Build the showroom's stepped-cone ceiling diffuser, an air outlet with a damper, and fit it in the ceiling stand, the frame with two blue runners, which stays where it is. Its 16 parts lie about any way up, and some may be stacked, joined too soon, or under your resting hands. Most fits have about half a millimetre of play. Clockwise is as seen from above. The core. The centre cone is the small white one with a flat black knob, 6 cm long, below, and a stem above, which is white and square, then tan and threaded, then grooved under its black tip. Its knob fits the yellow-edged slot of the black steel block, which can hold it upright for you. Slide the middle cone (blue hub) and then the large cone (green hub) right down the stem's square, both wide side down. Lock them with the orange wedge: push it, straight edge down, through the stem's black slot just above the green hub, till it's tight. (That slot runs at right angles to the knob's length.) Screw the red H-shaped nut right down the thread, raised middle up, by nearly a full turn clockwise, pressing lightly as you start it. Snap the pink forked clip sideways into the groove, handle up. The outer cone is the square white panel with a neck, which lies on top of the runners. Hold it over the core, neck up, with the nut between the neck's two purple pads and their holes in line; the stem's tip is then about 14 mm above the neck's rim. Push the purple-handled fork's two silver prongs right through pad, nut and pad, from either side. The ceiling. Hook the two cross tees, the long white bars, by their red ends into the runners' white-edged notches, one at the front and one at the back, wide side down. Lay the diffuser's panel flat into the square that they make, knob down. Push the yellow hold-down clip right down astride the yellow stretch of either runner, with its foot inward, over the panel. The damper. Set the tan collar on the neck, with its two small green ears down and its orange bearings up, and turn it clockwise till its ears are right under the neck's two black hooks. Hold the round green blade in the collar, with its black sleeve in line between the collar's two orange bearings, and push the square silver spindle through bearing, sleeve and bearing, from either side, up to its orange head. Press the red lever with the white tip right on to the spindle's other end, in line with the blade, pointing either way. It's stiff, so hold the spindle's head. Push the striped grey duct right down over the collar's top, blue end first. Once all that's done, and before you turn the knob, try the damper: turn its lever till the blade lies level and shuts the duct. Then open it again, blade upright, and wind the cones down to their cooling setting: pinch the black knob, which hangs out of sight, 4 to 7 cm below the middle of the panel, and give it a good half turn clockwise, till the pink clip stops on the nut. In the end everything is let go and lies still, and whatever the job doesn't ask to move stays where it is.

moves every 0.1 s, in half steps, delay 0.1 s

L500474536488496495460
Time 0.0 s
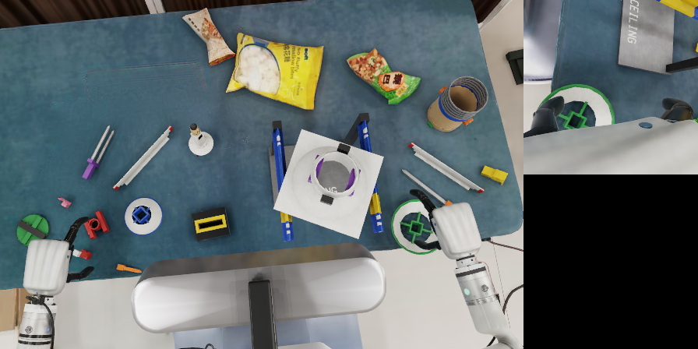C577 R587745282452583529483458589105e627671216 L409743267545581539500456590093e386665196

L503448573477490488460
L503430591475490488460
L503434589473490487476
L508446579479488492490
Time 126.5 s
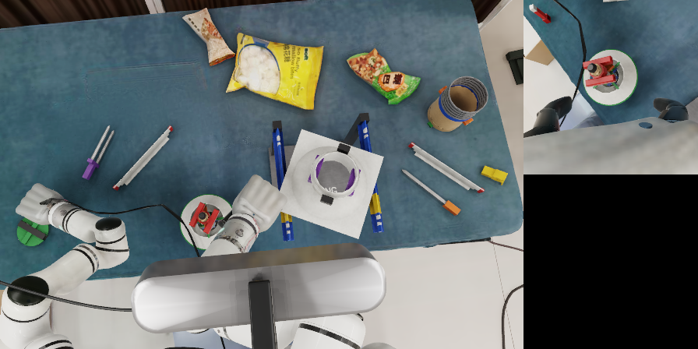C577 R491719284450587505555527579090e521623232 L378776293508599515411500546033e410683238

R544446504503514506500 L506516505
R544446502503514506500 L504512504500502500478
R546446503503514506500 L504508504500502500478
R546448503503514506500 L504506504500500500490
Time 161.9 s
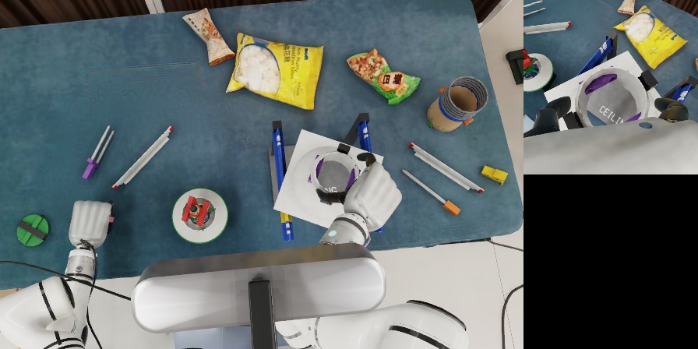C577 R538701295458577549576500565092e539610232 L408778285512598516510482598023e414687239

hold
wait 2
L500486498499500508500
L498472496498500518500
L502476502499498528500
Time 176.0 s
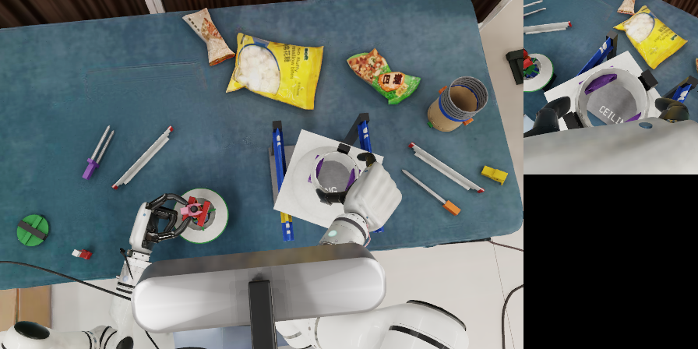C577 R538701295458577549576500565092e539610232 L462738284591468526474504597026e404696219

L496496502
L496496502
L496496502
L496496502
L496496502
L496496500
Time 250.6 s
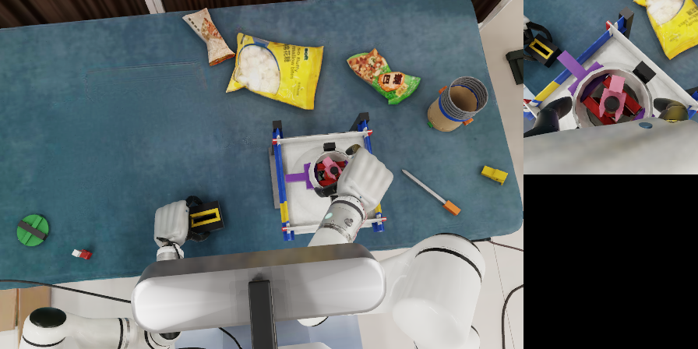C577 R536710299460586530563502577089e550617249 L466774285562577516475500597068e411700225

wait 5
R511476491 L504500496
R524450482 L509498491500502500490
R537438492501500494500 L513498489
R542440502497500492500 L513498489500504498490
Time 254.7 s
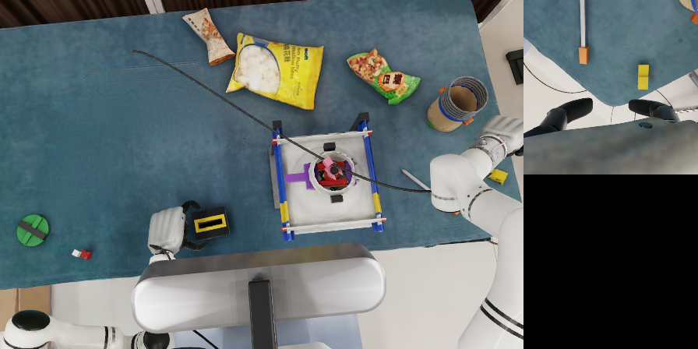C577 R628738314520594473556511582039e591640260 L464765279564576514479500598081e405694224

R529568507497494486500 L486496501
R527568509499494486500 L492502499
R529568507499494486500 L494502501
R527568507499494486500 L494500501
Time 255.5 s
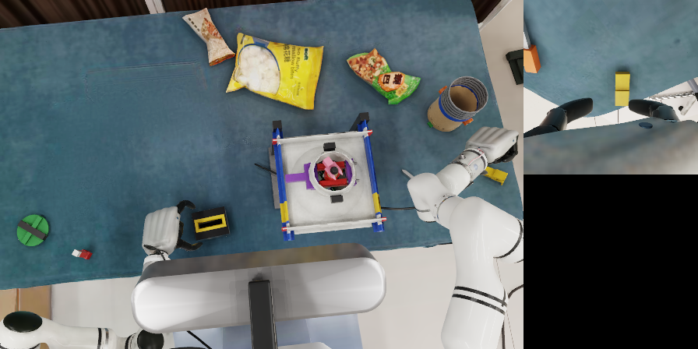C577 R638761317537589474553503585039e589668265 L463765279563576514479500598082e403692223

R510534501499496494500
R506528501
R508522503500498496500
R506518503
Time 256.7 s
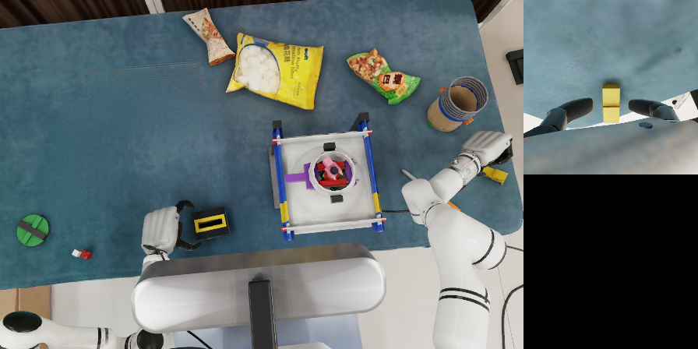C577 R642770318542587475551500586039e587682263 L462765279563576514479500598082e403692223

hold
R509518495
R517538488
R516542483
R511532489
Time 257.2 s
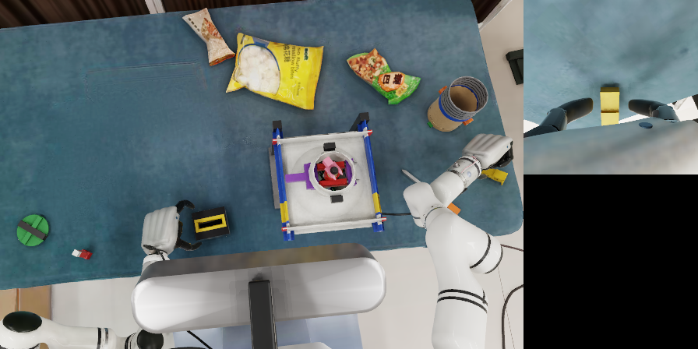C577 R645776316542587475551500586039e587686262 L462765279563576514479500598082e403692223

R506516497500498500488
R502510496498498500488
R500504500500498500472
R498502500500500500477
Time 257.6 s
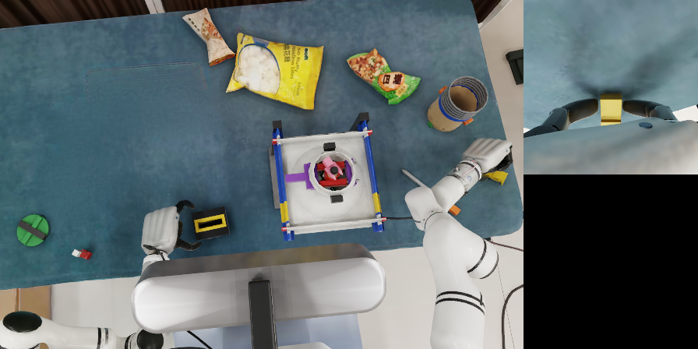C577 R646778316543587475550500587021e587689260 L462765279563576514479500598082e403692223

R498502498500500500485
R498502500500500500485
R498502500500500500485
hold
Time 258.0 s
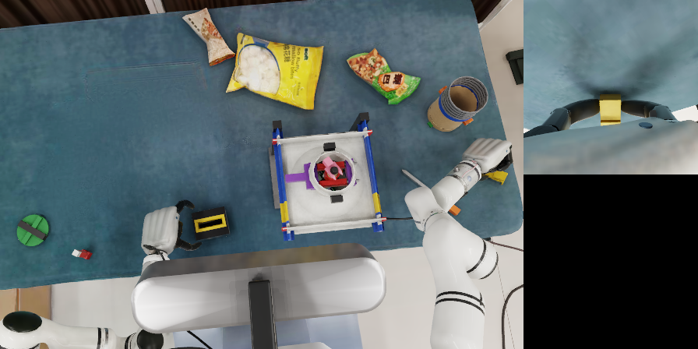C577 R646778316543587475550500587021e587689260 L462765279563576514479500598082e403692223

hold
R498480498
R498456498
R501438506
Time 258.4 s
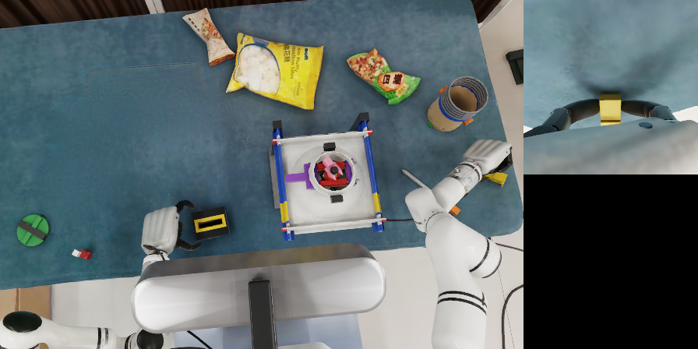C577 R645775315542587474550501587021e588685261 L462765279563576514479500598082e403692223

R501436508
R499464506
R499486506
R496498502
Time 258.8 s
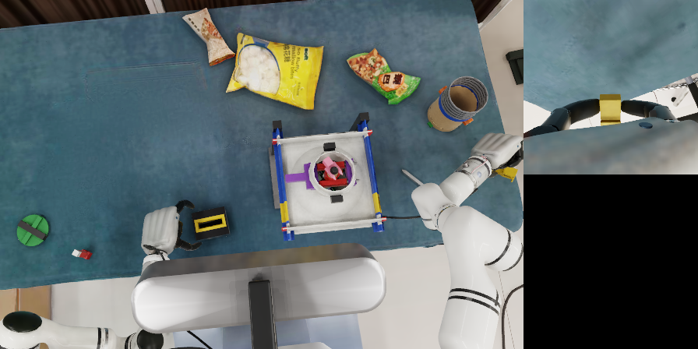C577 R646767316543587475550500587021e590677263 L462765279563576514479500598082e403692223

R496498502
R498498504
R500498504
hold
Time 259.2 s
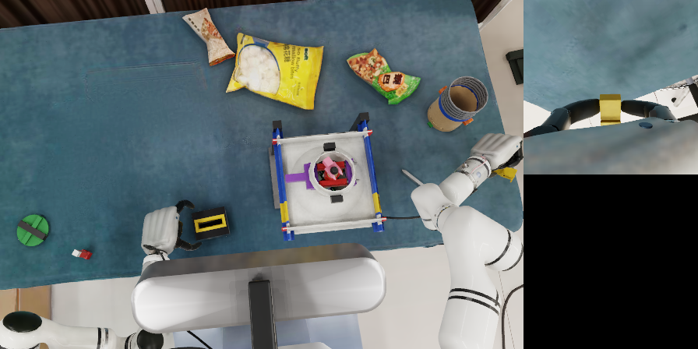C577 R646767316543587475550500587021e591676263 L462765279563576514479500598082e403692223

hold
hold
R494456516510494505490
R491412529521490510490
R498378542527488509490
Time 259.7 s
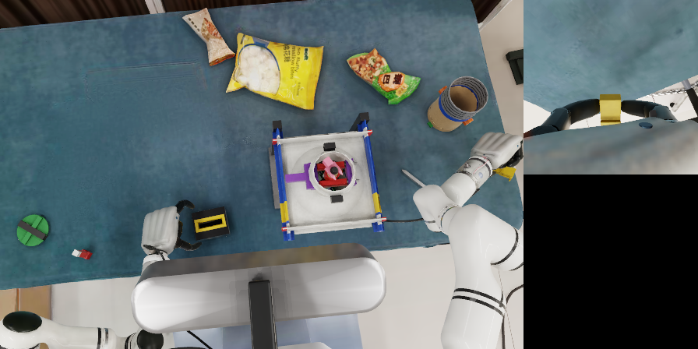C577 R644759318539590483547496588021e594669262 L462765279563576514479500598082e403692223

R496384540525488511490
R487390535525488514490
R479390530524486518490
R466404519522484522490
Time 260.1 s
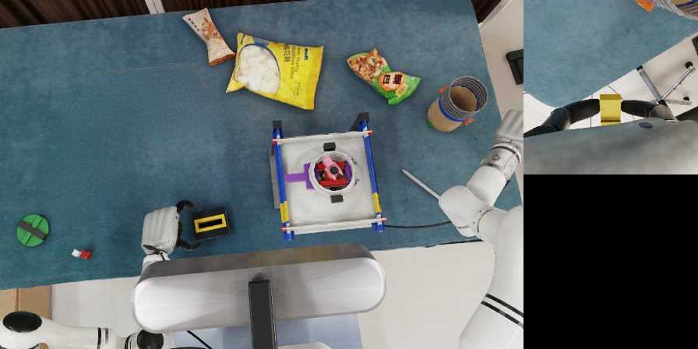C577 R641737325529596503541485590021e601649257 L462765279563576514479500598082e403692223

R461416510520484526490
R452434497515484530490
R448440493513484529490
R445454487509482531490
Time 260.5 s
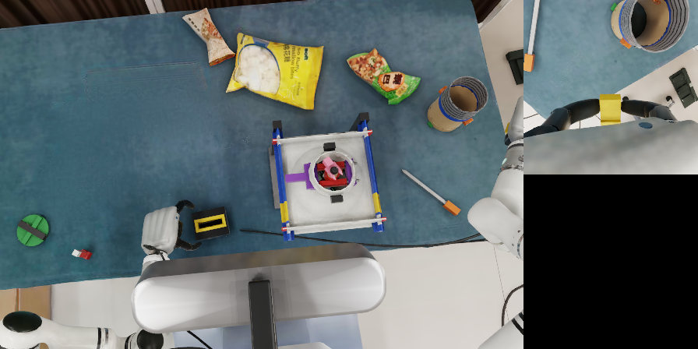C577 R631722326507598517534481592021e606635246 L462765279563576514479500598082e403692223

R443460486509482531490
R469478489504490517490
R467480487504490517490
R447474483505486529490
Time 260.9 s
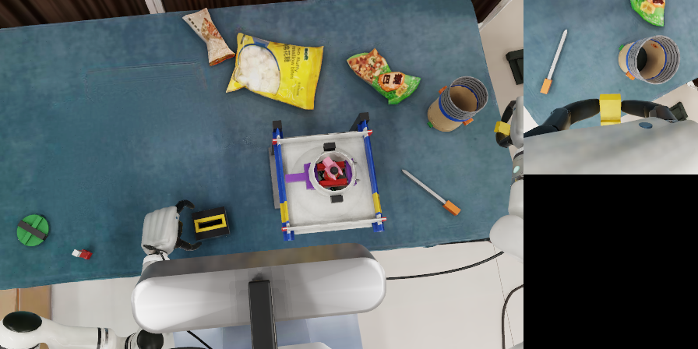C577 R622716324486596523529482594021e609628237 L462765279563576514479500598082e403692223

R467480487502490516490
R467482487505490515490
R445476483507486529490
R465482489502488516490
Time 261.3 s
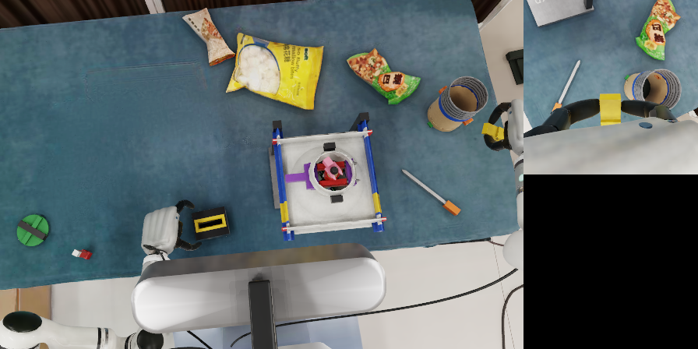C577 R612711321466591525524483596021e610624229 L462765279563576514479500598082e403692223

R467482487503488514490
R449472485507486527490
R467482487505490515490
R465484487505490515490
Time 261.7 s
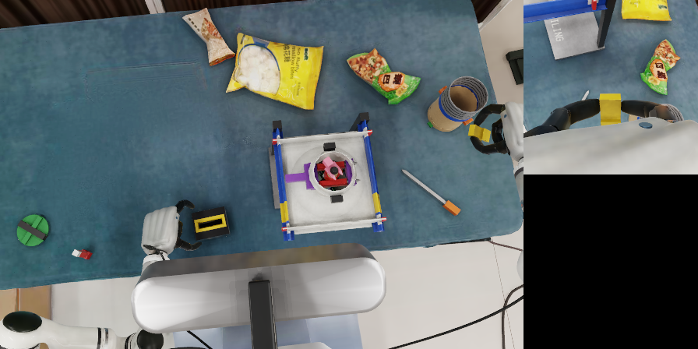C577 R605708319454585524519483597021e611623225 L462765279563576514479500598082e403692223

R447472485507486529490
R467482489504488517490
R467484487505488515490
R450476481505486527490
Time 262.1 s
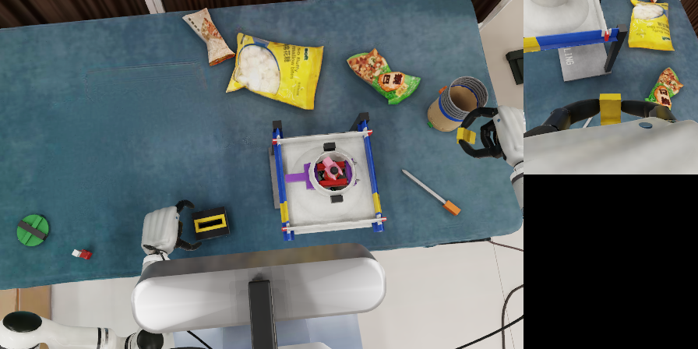C577 R594703316435573523514482597021e612624223 L462765279563576514479500598082e403692223

R438482472505482531490
R437488468503482530490
R439498464499484530490
R440502460497484532490
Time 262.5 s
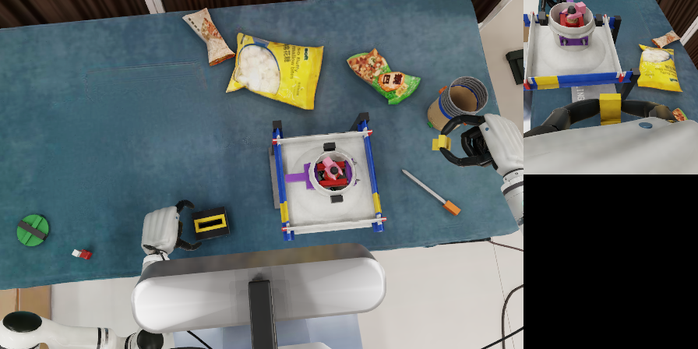C577 R584700310420558516508483598021e614626222 L462765279563576514479500598082e403692223

R463504472498488520490
R467512469496490518490
R458516460494488523490
R464518462494490520490
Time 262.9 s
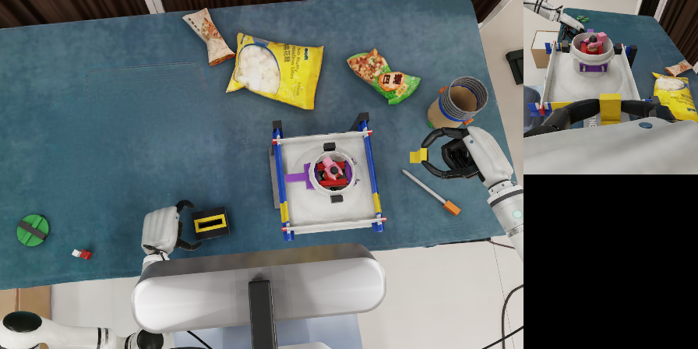C577 R575703303410543507502488599021e617630223 L462765279563576514479500598082e403692223

R468520463492490517490
R464526458490490521490
R466528458490490519490
R480516476495494512490
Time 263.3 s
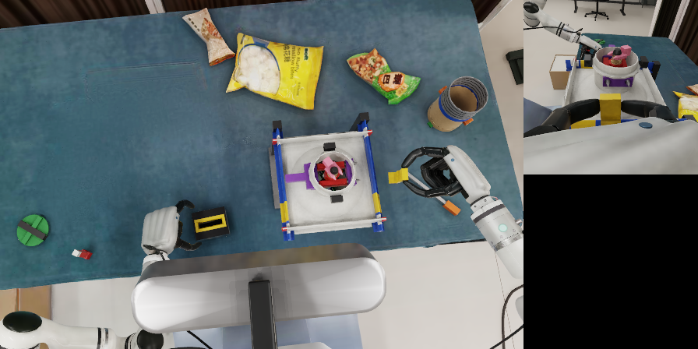C577 R568707295405531498496494600021e620636223 L462765279563576514479500598082e403692223

R484512480497494508490
R484512480495494510490
R484514478495494510490
R488510483495496508490
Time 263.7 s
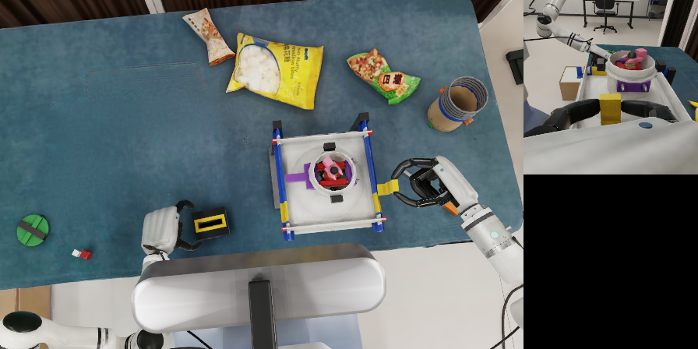C577 R565710291403525493492496600021e621640224 L462765279563576514479500598082e403692223

R489508485495498508490
R491506489497498506490
R491506489497498506490
R491506489498498504490
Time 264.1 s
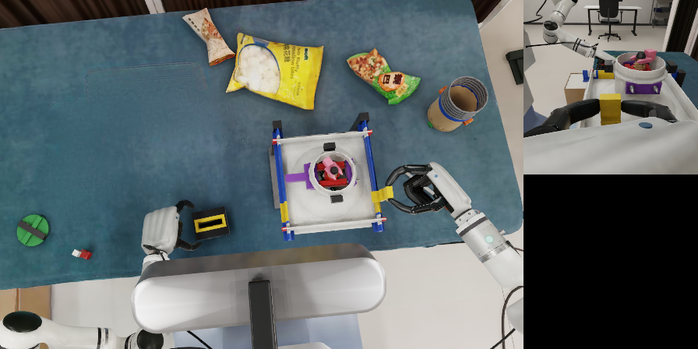C577 R562711289403521491491499600021e622642224 L462765279563576514479500598082e403692223

R491506489498498504490
R493504491500498504490
R497502494
hold
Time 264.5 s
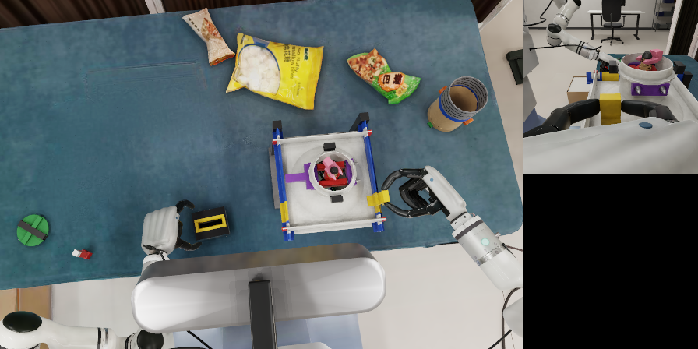C577 R561713288402519490489499599021e623644224 L462765279563576514479500598082e403692223

hold
hold
R500502500498500502490
R500508500496500502490
R500512498
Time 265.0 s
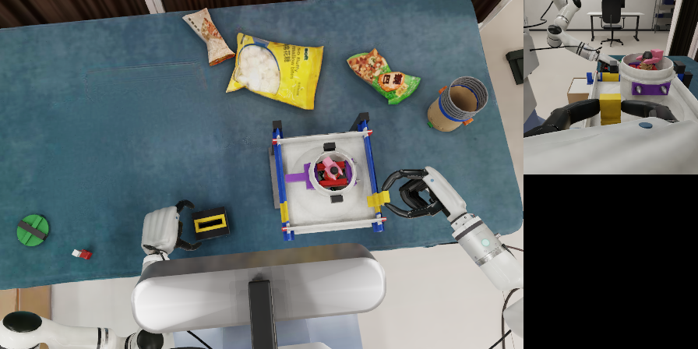C577 R562713287402518490490500599021e623645225 L462765279563576514479500598082e403692223

R500512498496500502490
R500514500
R498516500
R498510500
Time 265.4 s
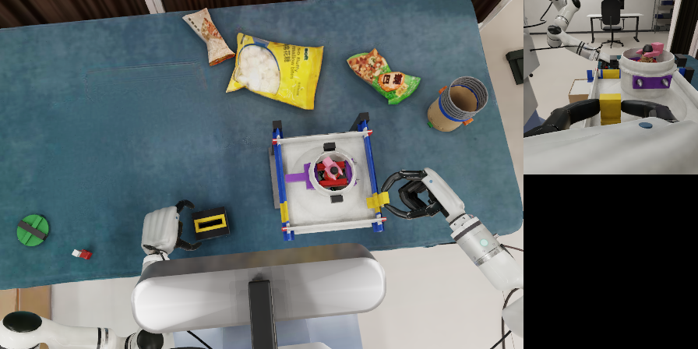C577 R562716287402517490490502599021e623647225 L462765279563576514479500598082e403692223

R500508500
R500512500
R498510500
R498508500
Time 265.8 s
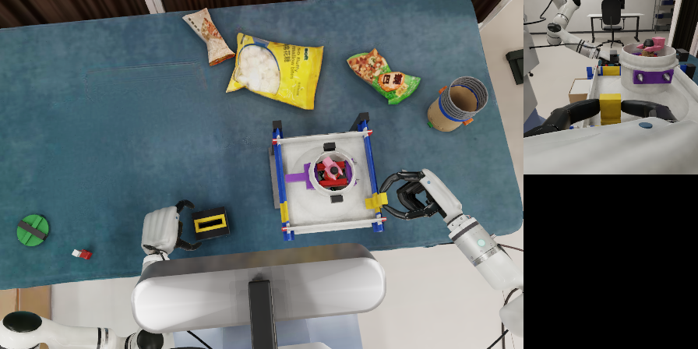C577 R561718287402517489490502599021e624649225 L462765279563576514479500598082e403692223

R500510500
R500512500
R500512500
R500510500
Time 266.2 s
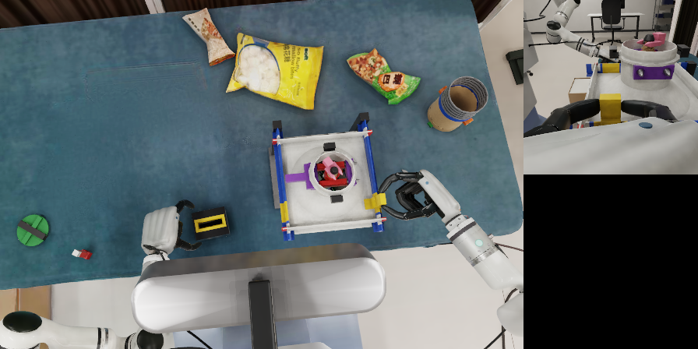C577 R561719287402517490490502599021e624650226 L462765279563576514479500598082e403692223

R500508498
R500506498
R500506498
R500506498
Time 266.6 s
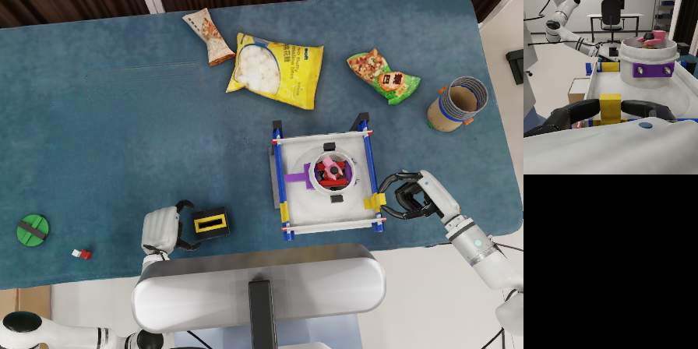C577 R561720288402517490490501599021e624651226 L462765279563576514479500598082e403692223

R500506498
R500506498
R500506498
R500506498
R500506498
R500506498500500498514
R500506498500500498505
R500506498
R500506498
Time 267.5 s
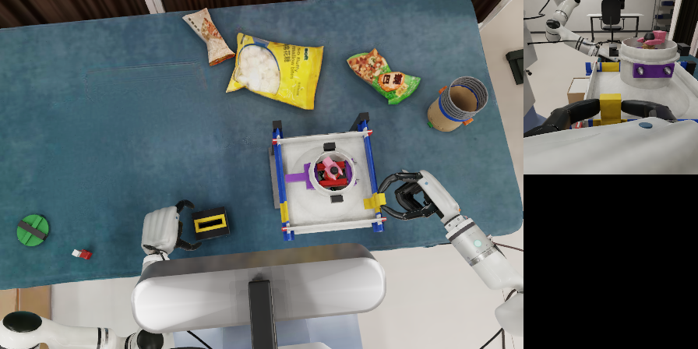C577 R561720288402517490490501599021e624652226 L462765279563576514479500598083e403692223

R500506498
R500506498
R500506498
R502504498498500500517
R504504498498500500517
R504504498498500498509
R502502500498500498505
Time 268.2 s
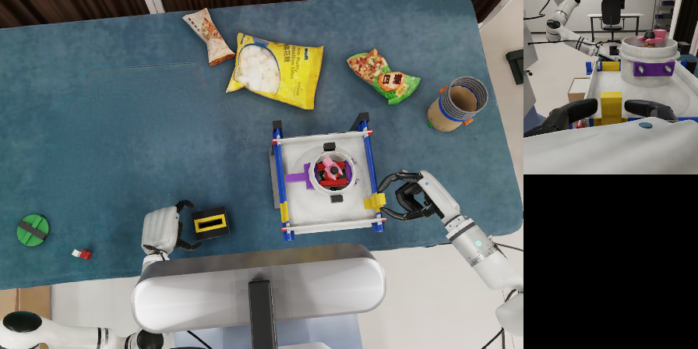C577 R562720287402517490490502599030e624651226 L462765279563576514479500598083e403692223

hold
hold
hold
hold
R526496503500500500540
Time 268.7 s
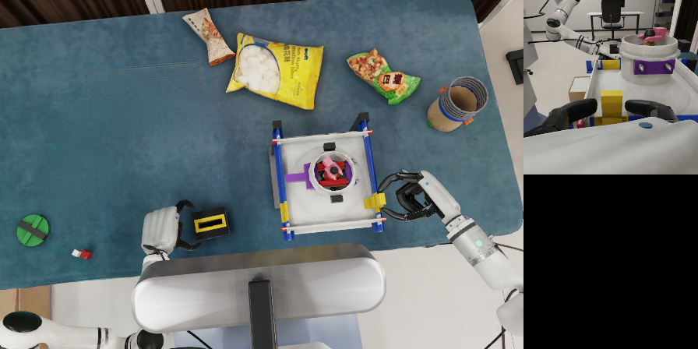C577 R563720287402517490490502599040e624650226 L462765279563576514479500598083e403692223

R554490505500500500540
R566492521503504492540
R561494532503508488537
R549494531503510490526
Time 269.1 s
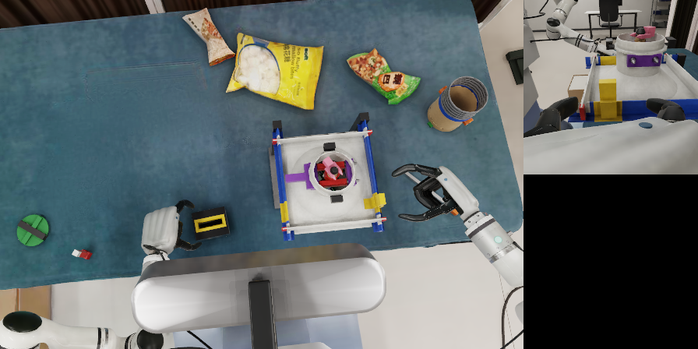C577 R573719291402520493493502600091e624648225 L462765279563576514479500598083e403692223

R547494537503512486511
R548494547504516482500
R551494553504518482500
R549494551502516484500
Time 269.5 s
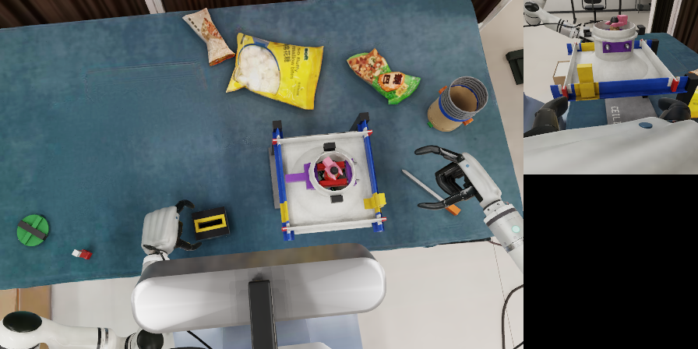C577 R583718300405531504504500600098e623644225 L462765279563576514479500598083e403692224

R549494551502516482500
R551492551504518482500
R549494551504518482500
R549494551504518482500
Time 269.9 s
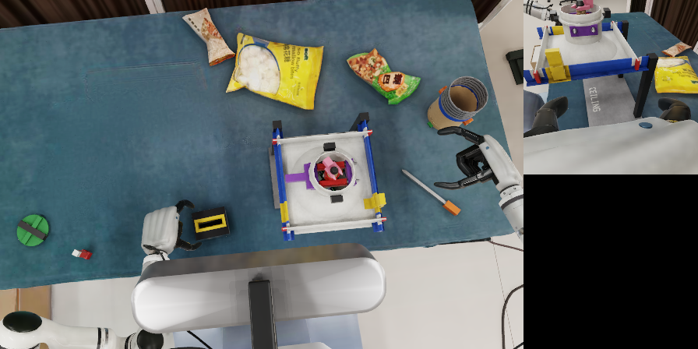C577 R594718310411544515516497599098e621641226 L462765279563576514479500598083e403692224

R547492551504516484500
R549494551502518484500
R551494553502518482500
R547492551504518484500
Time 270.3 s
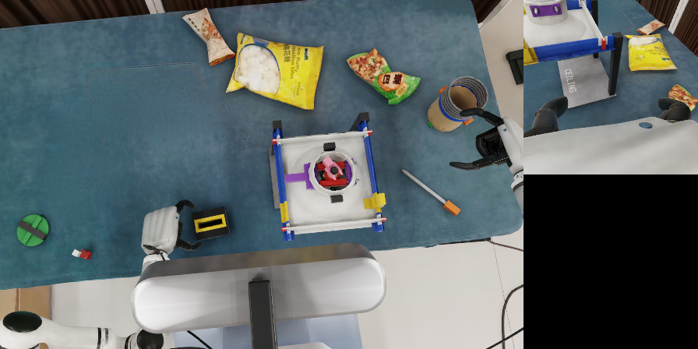C577 R604717320420554526527493596098e620640229 L462765279563576514479500598083e403692224

R547500551501518486500
R547508553499520488500
R543512552499520488500
R537522550495520489500
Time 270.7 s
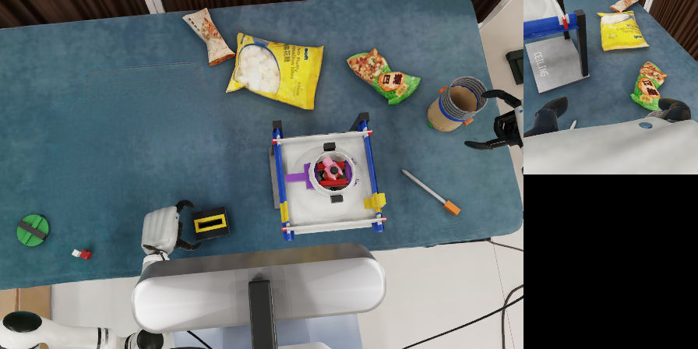C577 R614718331432563537538488592098e618641233 L462765279563576514479500598083e403692224

R535534550493520491500
R532536547493520493500
R526544543490520495500
R520552540488520497500
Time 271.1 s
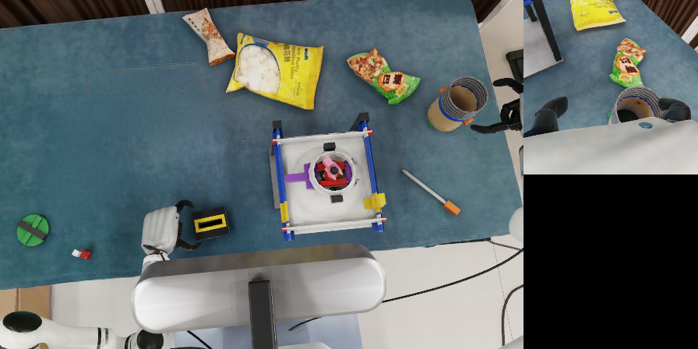C577 R622727341443571542552491585098e614646243 L462765279563576514479500598083e403692224

R515552536488520499500
R508534523492512501500
R506528519494510501500
R510530517492510497500
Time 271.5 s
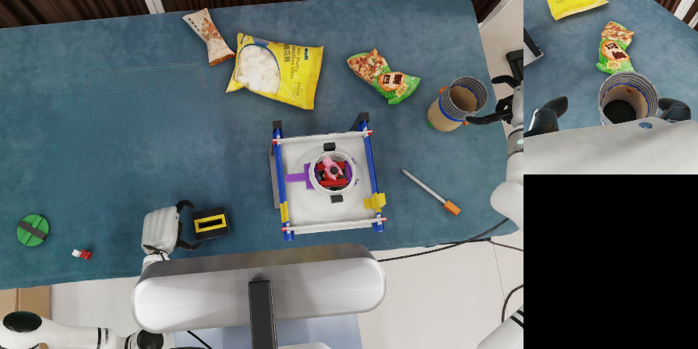C577 R625733346448574543559495581098e609650250 L462765279563576514479500598083e403692224

R502530516492508499500
R503522512496506502500
R503518510496506500500
R503518508496504500500
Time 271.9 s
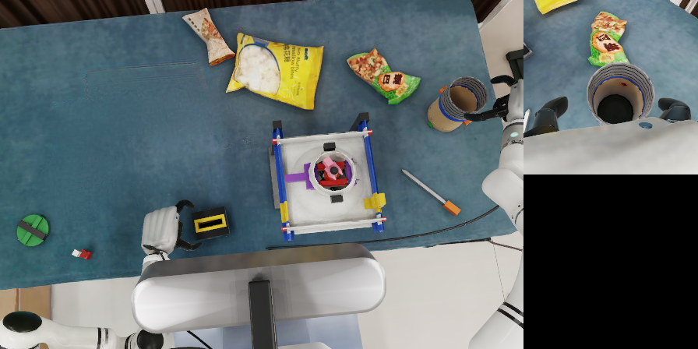C577 R626739349450576542563499577098e605653255 L462765279563576514479500598083e403692224

R499514508498504500500
R504514504496504500500
R501512508
R503510508498504500500
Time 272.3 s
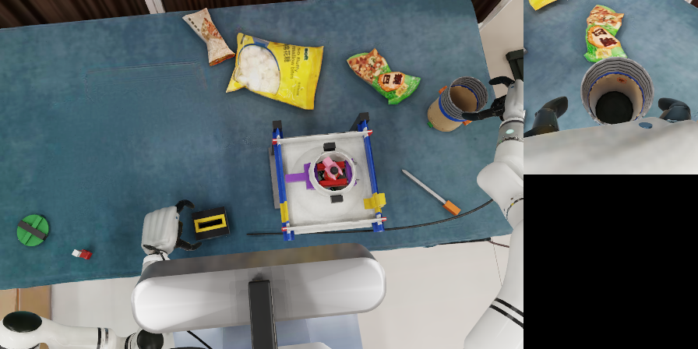C577 R627741350451576542565500576098e603654257 L462765279563576514479500598083e403692224

R500510504
R498504502
hold
hold
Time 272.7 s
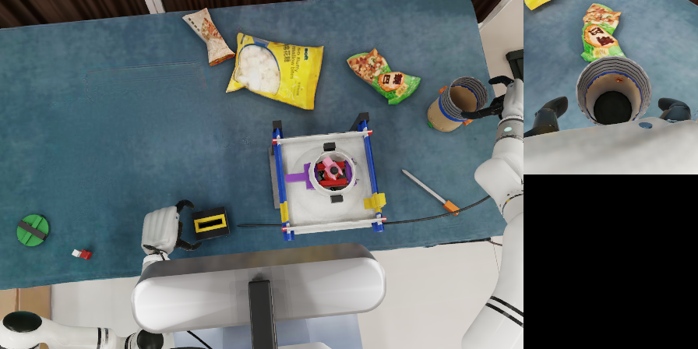C577 R626742350452577542566501575098e601656258 L462765279563576514479500598083e403692224

hold
R489516511
R482528520
R480524516
R487518511
R489518513
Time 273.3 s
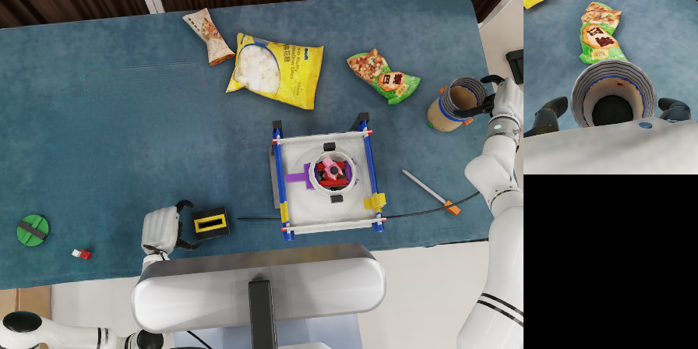C577 R623747354452577542566500575098e599660260 L462765279563576514479500598083e403692224

R489514509
R494506501500498500460
R500498500502500500460
R502500500500500500460
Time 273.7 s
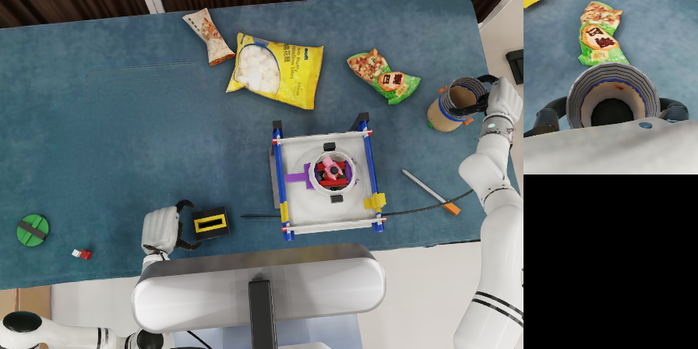C577 R622748354452577542566500575091e598662261 L462765279563576514479500598083e403692224

R502500500500500500460
R502498500500500500460
hold
hold
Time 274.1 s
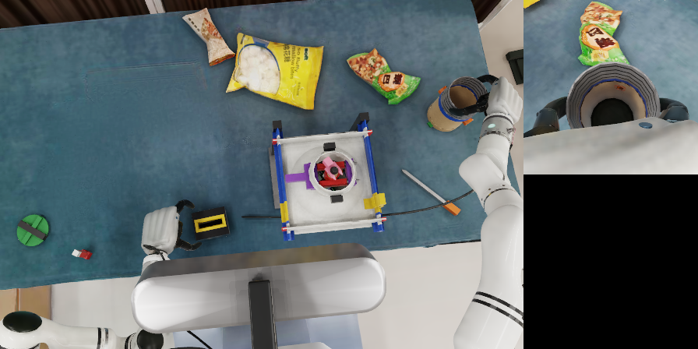C577 R622748354451577542566500575091e598662261 L462765279563576514479500598083e403692224

R502492500
R502486500
R502480502
R500480502
R500480502
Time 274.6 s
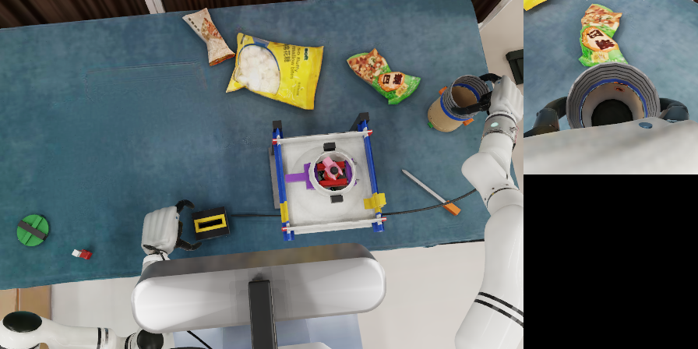C577 R622745354452577542566500575091e599659260 L462765279563576514479500598083e403692224

R500482500
R500488500
R500496502
hold
